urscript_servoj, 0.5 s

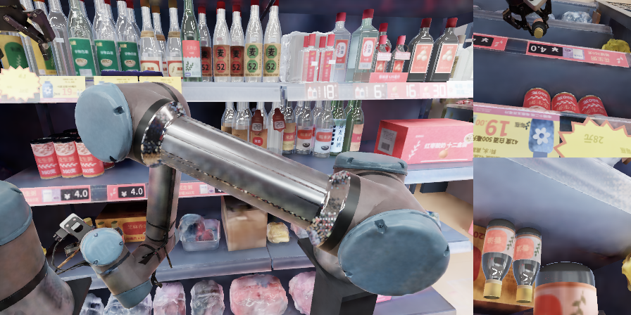R joints 148 -18 96 -226 -117 17, 387 328 -467, 79 39 -47, -44 90 0, 44. L joints 73 -126 112 -101 -81 -15, 372 367 66, 45 2 -89, -2 100 2, 88. Camera -330 35 30, 91 -24 -33, -25 -97 0
servoj([2.5759, -0.3162, 1.6824, -3.9427, -2.0446, 0.2923]) # right
rq_move(128) # right
servoj([1.2727, -2.1913, 1.9582, -1.7691, -1.4178, -0.2649]) # left
rq_move(0) # left

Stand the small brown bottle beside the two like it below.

servoj([2.5691, 0.0409, 0.9149, -3.4309, -2.2633, 0.4762]) # right
rq_move(243) # right
